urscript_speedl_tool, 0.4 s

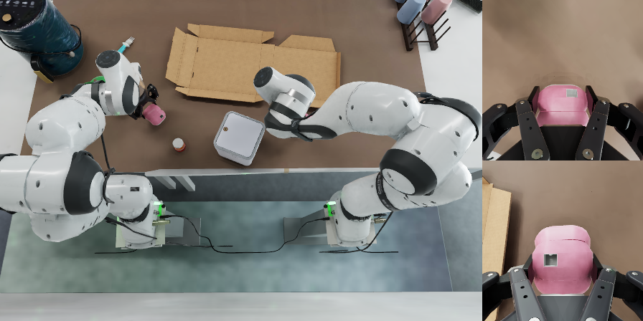R 233 1085 461, 50 87 -4, -10 0 -100, 65. L -360 1088 512, 4 100 1, 63 -3 78, 64. Camera 1131, 0 96 27, 100 0 0

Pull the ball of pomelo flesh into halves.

speedl(in_tool([-0.023, 0.000, 0.042, 0.00, 0.00, 0.00]), a=5) # right
rq_move(182) # right
speedl(in_tool([0.001, -0.003, 0.045, 0.00, 0.00, 0.00]), a=5) # left
rq_move(186) # left
